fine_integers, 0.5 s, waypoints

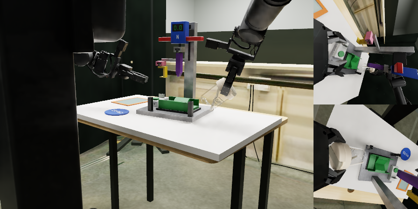R 349 -249 114, -4 33 -94, 92 38 9, 84. L 309 124 131, 49 -79 -36, -84 -54 5, 58. Camera -553 -718 276, 73 65 -21, 67 -75 0
34854,-24888,11429,-15916,-24187,-3776,8357,30934,12424,13080,19504,-10234,12939,5833

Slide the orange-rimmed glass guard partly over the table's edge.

34994,-23089,11258,-15166,-20302,-6376,6766,34079,18387,8132,24066,-8439,11619,5968
